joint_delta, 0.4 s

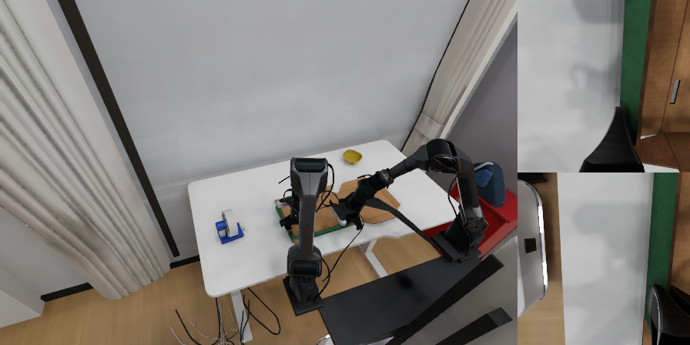R joints 52 121 -63 1 26 -40, 210 12 40, 5 14 -99, 100 5 6, 3. L joints -21 111 -42 4 25 -28, 244 214 36, -3 1 -100, 6 -100 -1, 58. Camera -323 530 961, 70 -20 -69, -28 -96 -1

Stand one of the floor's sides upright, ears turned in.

R503505511497499511497 L520496506490491528504
